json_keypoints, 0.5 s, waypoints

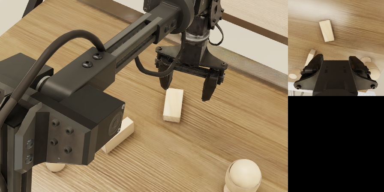R 368 -4 107, -8 -2 -100, 20 -98 0, 51. Camera 3 -154 576, 53 32 -79, 53 -85 0
{"arm": {"points": [377.2, -1.4, 226.6, 360.6, 31.3, 107.0, 374.8, -38.3, 107.1]}}

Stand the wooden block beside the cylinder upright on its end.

{"arm": {"points": [451.8, 49.2, 160.8, 392.5, 61.7, 51.4, 420.4, -3.5, 51.8]}}
